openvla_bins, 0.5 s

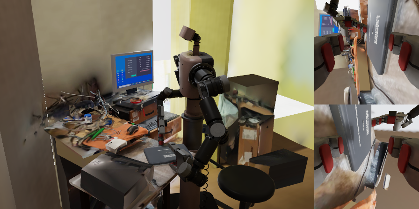R 29 229 1845, 2 65 -76, 2 -76 -65, 106. L 85 295 1663, -27 -12 96, 6 99 14, 106. Camera 919, 0 -94 -34

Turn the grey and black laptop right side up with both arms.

128 129 124 128 128 128 254 127 126 131 128 128 128 255
